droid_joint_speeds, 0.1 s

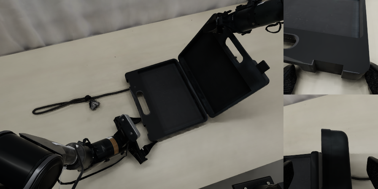R joints -18 111 -92 37 55 -32, 487 -314 204, 52 38 -77, 14 -92 -36, 94. L joints -36 126 -38 37 -54 -5, 267 -28 15, 30 -80 -51, -94 -35 0, 88. Camera 80 27 656, 45 -10 -89, -22 -98 0

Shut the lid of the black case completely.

[-0.01, 0.01, -0.01, 0.00, 0.01, 0.00, 0.05, 0.10, 0.15, 0.15, -0.04, -0.52, 0.21, 0.22]
